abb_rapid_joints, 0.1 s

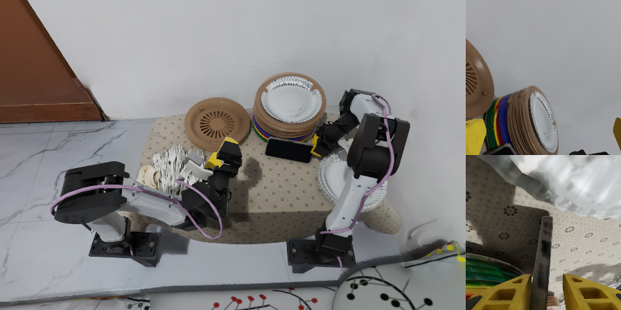R joints -12 118 91 -77 -25 86, 345 -312 396, -12 46 -88, -97 14 21, 23. L joints -81 95 40 76 -79 -46, 214 11 574, 100 -2 6, -7 -39 92, 94. Camera -172 -28 1167, 53 1 -85, 4 -100 1
T_ROB_R: MoveAbsJ [-12.2,118.4,91.2,-76.5,-25.1,86.2], vmax, fine, tool0;
T_ROB_R: g_MoveTo 22.5;
T_ROB_L: MoveAbsJ [-80.7,94.7,39.6,75.8,-79.1,-46.1], vmax, fine, tool0;
T_ROB_L: g_MoveTo 93.7;

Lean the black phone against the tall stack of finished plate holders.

T_ROB_R: MoveAbsJ [-13.4,118.6,93.3,-79.0,-24.8,84.9], vmax, fine, tool0;
T_ROB_R: g_MoveTo 23.7;
T_ROB_L: g_MoveTo 94.4;
